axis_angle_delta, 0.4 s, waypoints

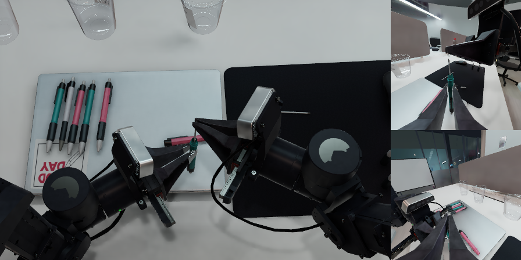R 334 5 173, 48 88 1, 87 -47 -15, 3. L 324 29 107, 49 -87 2, -87 -49 7, 9. Camera -3 4 849, 44 1 -90, -1 -100 -2

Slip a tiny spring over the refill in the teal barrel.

right position: 0.3 -0.3 0.0; rotation: -0.15 0.98 -0.13 0.4; gripper: 0.0
left position: 0.0 0.1 0.0; rotation: 0.44 -0.88 0.19 0.6; gripper: 0.0
